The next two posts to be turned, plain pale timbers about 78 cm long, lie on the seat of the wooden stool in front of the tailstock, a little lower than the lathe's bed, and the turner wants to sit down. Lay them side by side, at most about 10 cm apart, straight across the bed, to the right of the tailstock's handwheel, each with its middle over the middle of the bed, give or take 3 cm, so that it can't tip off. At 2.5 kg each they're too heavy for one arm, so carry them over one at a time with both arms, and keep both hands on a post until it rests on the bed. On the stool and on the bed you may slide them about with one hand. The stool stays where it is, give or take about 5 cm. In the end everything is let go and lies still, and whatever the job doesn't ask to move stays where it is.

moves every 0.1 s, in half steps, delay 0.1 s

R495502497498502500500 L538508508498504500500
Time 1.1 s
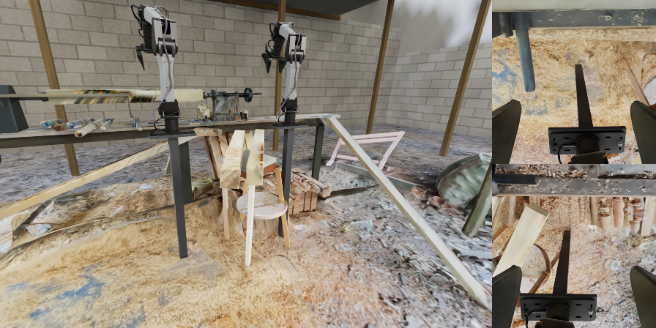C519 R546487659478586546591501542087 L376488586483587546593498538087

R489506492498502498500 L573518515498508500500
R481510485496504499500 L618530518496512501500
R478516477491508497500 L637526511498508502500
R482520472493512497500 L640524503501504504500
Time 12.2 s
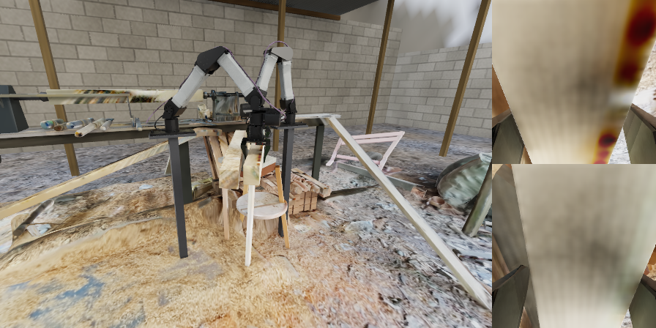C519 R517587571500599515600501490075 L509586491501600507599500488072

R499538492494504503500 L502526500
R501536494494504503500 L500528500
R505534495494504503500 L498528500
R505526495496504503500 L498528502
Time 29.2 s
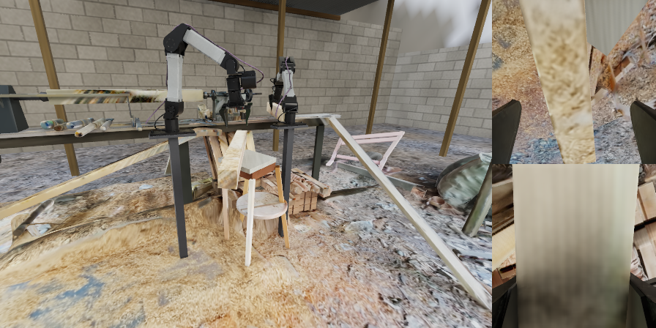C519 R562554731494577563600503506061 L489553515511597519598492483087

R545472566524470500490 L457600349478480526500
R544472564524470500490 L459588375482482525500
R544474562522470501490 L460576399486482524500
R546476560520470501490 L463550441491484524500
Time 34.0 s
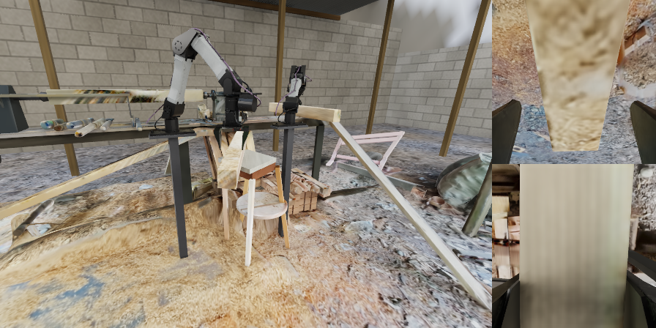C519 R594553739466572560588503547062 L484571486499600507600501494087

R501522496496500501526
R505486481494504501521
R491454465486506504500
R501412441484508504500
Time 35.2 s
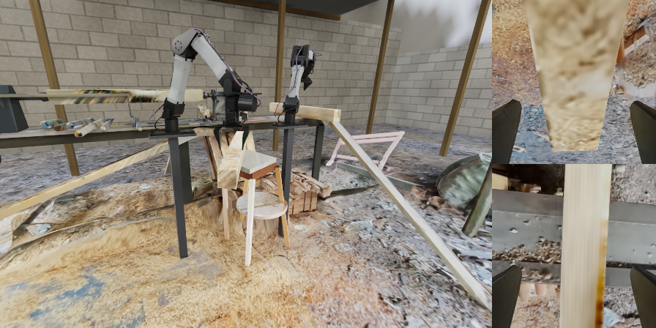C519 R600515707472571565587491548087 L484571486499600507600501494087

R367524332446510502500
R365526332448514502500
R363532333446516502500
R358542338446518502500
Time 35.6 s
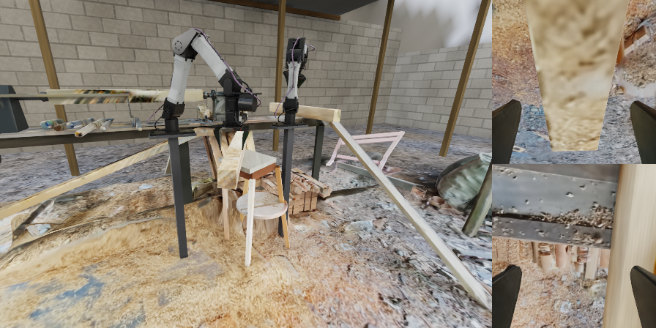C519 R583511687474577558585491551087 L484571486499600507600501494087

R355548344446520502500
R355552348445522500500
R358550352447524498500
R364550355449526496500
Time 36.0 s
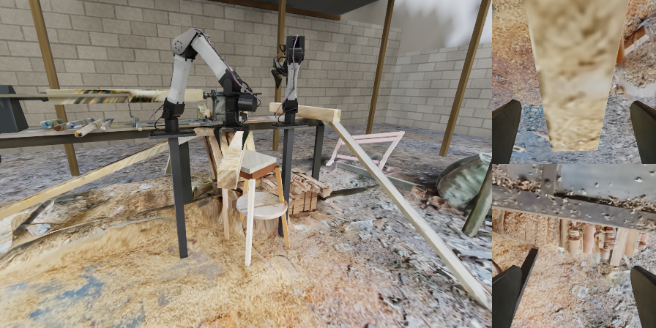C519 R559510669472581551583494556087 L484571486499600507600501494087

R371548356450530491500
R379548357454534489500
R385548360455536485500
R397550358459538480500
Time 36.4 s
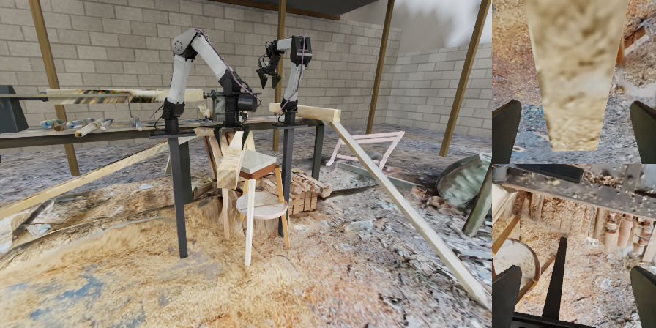C519 R533511652467585541580501561087 L484571486499600507600501494087

R406548359464538477500
R418558359468546475500
R427566364471552472500
R439584368477566471500
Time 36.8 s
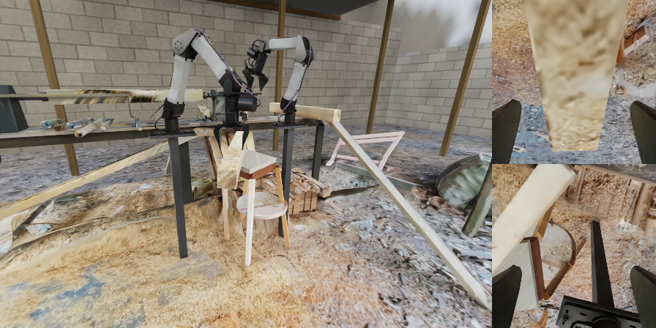C519 R512515631468590530579508561087 L484571486499600507600501494087

R450598374482576472500
R463616378486584472500
R468628385492586473500
R469636389496584476500
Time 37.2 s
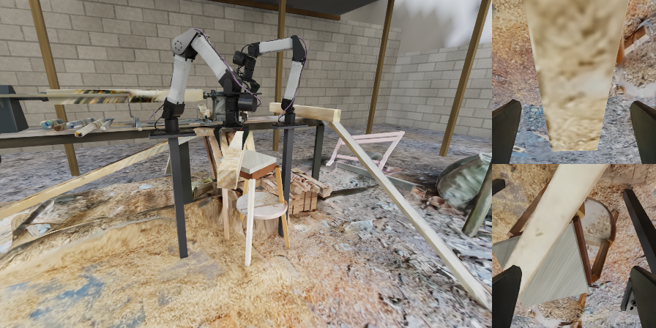C519 R499526610478595523590510543087 L484571486499600507600501494087

R471638393501580480500
R480640394503572481500
R486642397505564483500
R499644399505554483500
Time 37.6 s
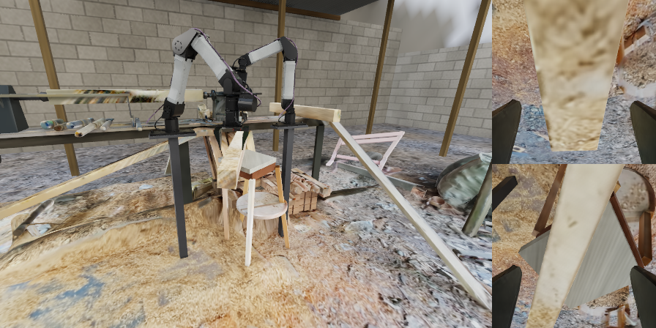C519 R490545592487597520598509519087 L484571486499600507600501494087

R508646404505548483500
R518630418504540483500
R526614429504534485500
R536580456508528485500
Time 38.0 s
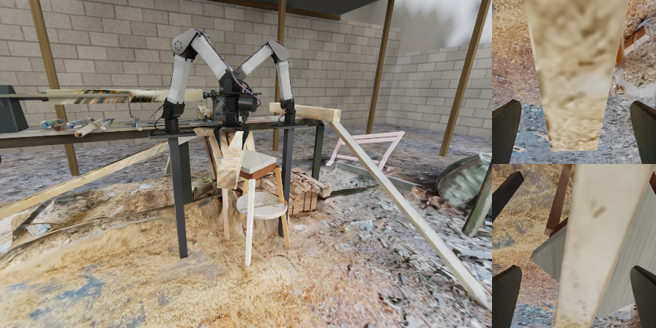C519 R485563577491598517599509505087 L484571486499600507600501494087

R543556475509524482500
R549540488513520480500
R556538495514516476500
R562540497514514474500
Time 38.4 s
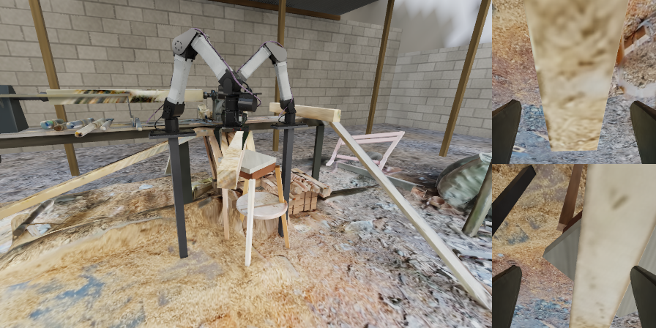C519 R482566573487598514599513500087 L484571486499600507600501494087

R564540496514514472500
R561534501514514474500
R552522510513514478500
R541510518512512484500
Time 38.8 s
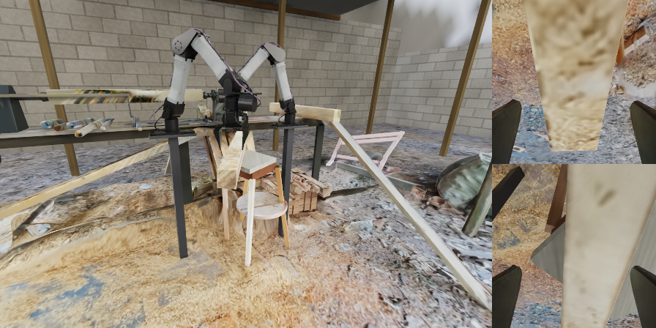C519 R485570571493598516600507499087 L484571486499600507600501494087

R531504518510510488500
R522502513507506491500
R515500508505504493500
R509500503
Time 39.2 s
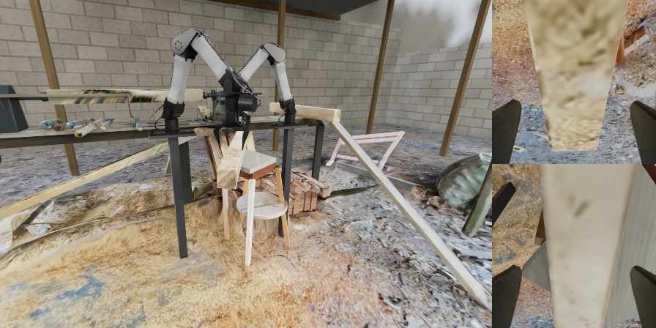C519 R489571573499598520600503494087 L484571486499600507600501494087

hold
hold
R495498497
R495498497
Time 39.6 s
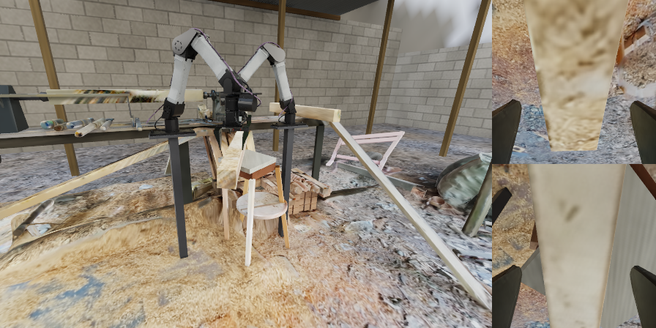C519 R490571573501598522600501493087 L484571486499600507600501494087

R495498497
R494498499
R494498499
R494498499
R494498499
R498514498 L502518500
R500534500 L502534500
R500544500 L502546500
R500550500 L498548500
R496548499 L494548503
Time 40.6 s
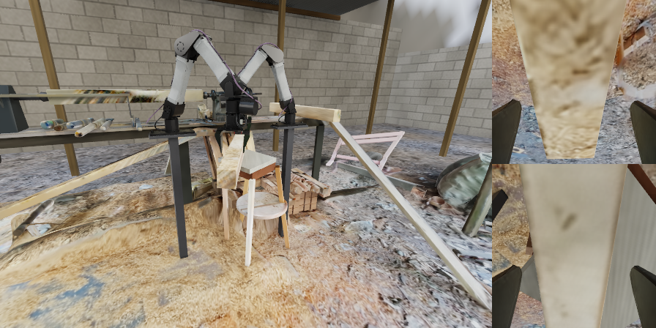C519 R491575573502598522600499493087 L485575485499600507600501494087

R491548497497498507500 L491550505
R491558497497498507500 L491560505
R493568497497498507500 L490566503
R491574497497498507500 L492570503
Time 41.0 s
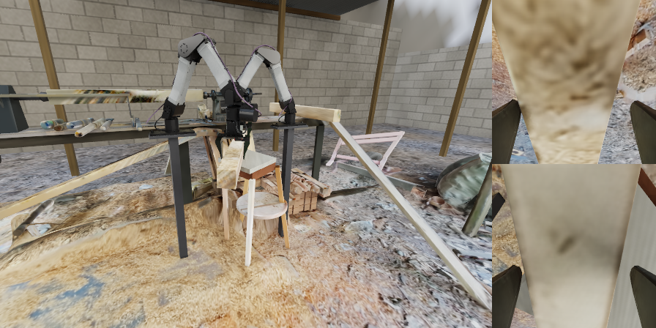C519 R491583574503597522600499493087 L485582485499600507600501494087

R487572496497498507500 L496568503
R485548496497498509500 L498546502
R487526496497498509500 L496526501
R489508496497498509500 L492510503
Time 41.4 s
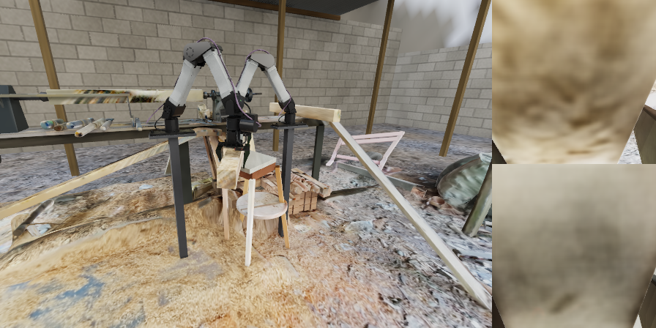C519 R491593574503597522600498493087 L485591485499600507600501494087

R494504499497498507500 L489508506
R498504498 L487508506
R500504500 L487508506
L489506506
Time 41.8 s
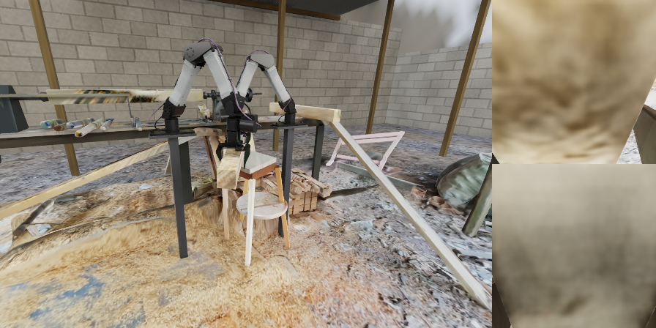C519 R490593573501598522600501493087 L485591485500600507600500494087

L492502503
hold
hold
hold
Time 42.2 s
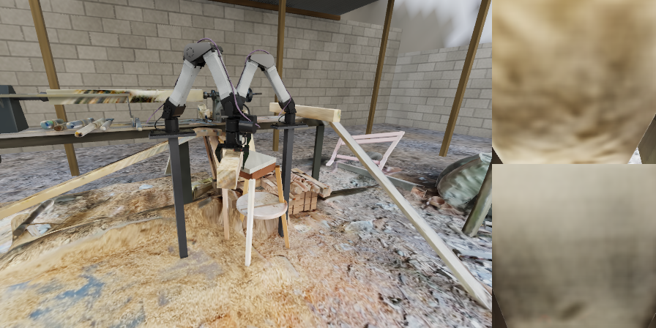C519 R490594573500598521600501494087 L484592486499600507600501494087

hold
hold
R502498498500502500461 L500500500500502500462
R502498498500502500461 L500500500500502500462
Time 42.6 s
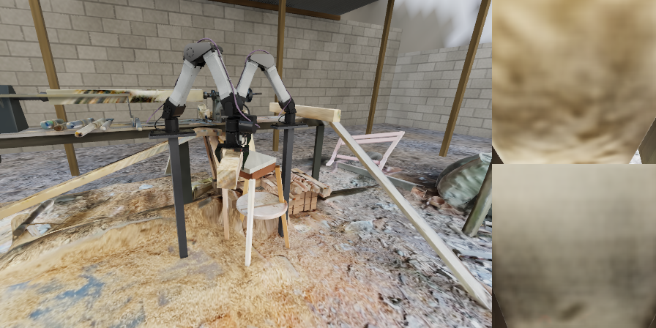C519 R490594573500598521600501495080 L484592486499600507600501494080

R500498498500502500476 L500500502502502500476
R498498500500502500479 L502498502502500498480
R498498500500502500479 L502500502502500498479
R498498500500502500479 L502500502502500498479
R509488491 L513488494
R518478483 L522478486
R537460474 L539460476
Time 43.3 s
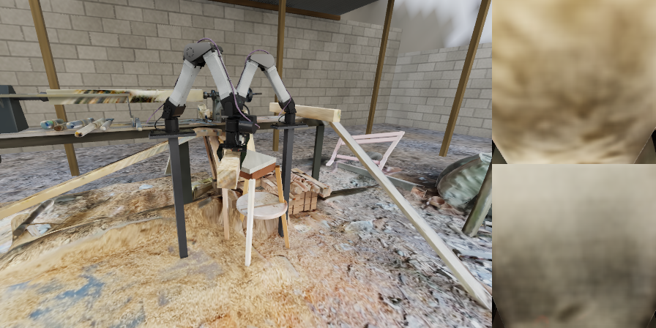C519 R490594573500598521600501495071 L484592486499600507600502494070

R555442465 L555442465
R560400471498502498490 L559402473500502498490
R548362483 L546368485
R530332497498504502490 L524344498502504502490
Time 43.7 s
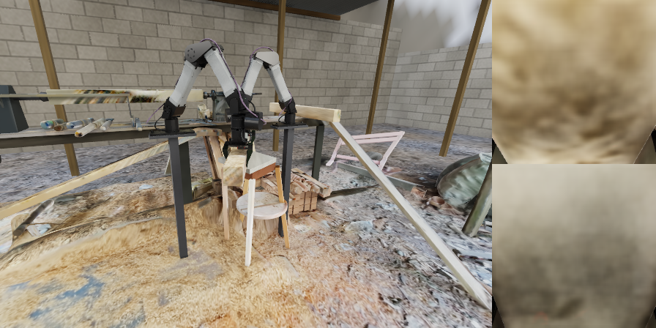C519 R499590570502597522600500493070 L491587482501600507600500492070

R520322501 L509320503
R528324508498504502490 L511304506498506500490
R534324511500504498490 L520298511496506499490
R543326518499506496490 L521298519495508497490
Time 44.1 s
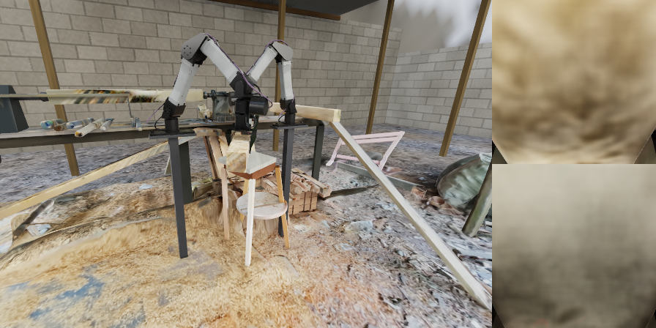C519 R502569570500598522600503491070 L494570483498599510600503491070

R548326525499508496490 L516298526495512497490
R537366519500508498490 L503340522495512497490
R524406514498508500490 L493380517495510497490
R509440509498506500490 L483414511496510499490
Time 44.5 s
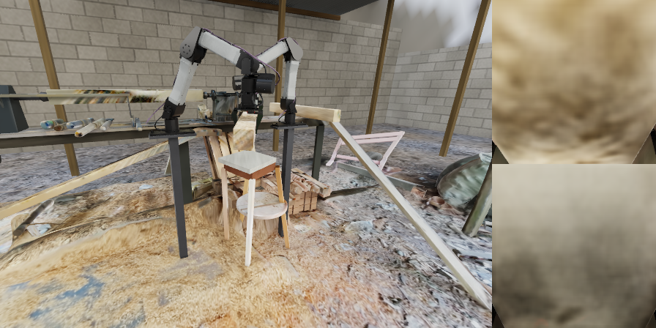C519 R508551572501598522600501490070 L499553485499600510599502490069

R503454504 L483428507496508499490
R501454504 L483428507496508499490
R501454504 L483428507496508499490
R503458504 L483432505496508499490
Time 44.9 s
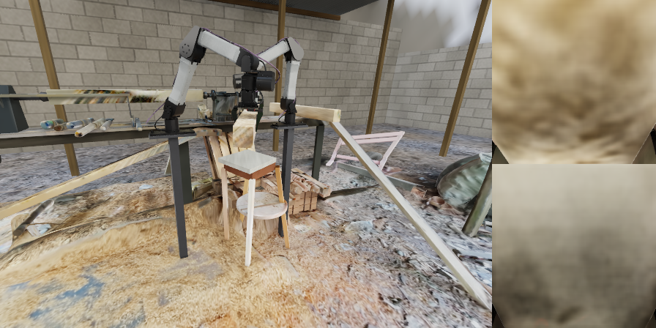C519 R509549573502598522599501490070 L499551485499600510599502489069

R504468501 L484442504496506499490
R504482499 L492462503
R502496500 L498484500
hold
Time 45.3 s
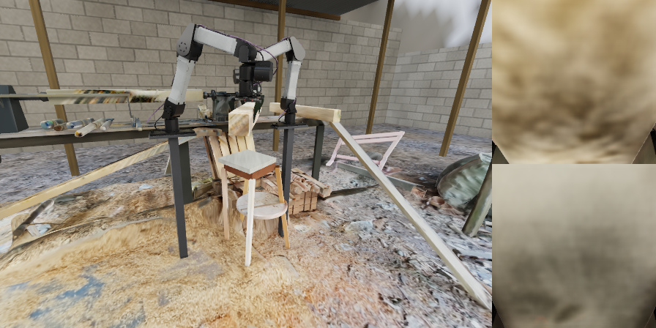C519 R509544573502598520599501487070 L497542486499600506599502486069

L504506499
L504506501
L504506501
L504506501
L504506501
L505506503
L505506503
L505506503
L505506503
R511502517502502500490 L511504517506500497490
R519502531 L515504532508502499490
R541502558504506499490 L526502561512506498490
R559502584504508499490 L536500588516508498490
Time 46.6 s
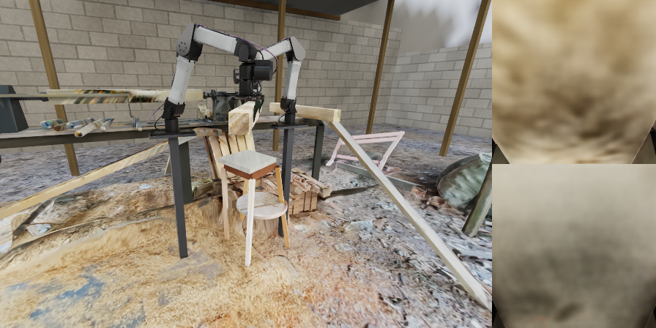C519 R510544575502598520599501487070 L497542488499600507599502486069

R573502604506510499490 L543496609520510497490
R576500612508508499490 L546496616524512496490
R572502616508506501490 L549500620524510496490
R567504619510504500490 L551504620524508496490
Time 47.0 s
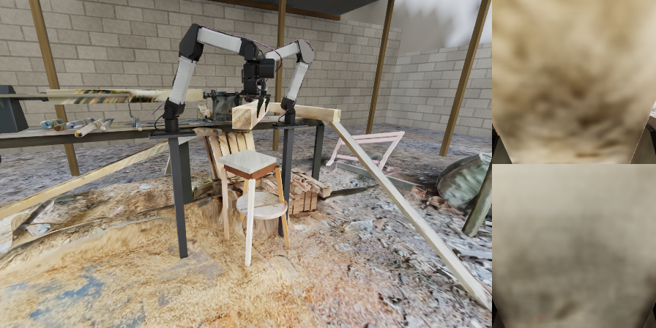C519 R521543590504598520598500480070 L503540504502599516598501480069

R559504622512500500490 L553508621524506496490
R554506625512498498490 L557510621523502494490
R550508628514496498490 L561510624523500494490
R549512632514494498490 L564512626523498494490
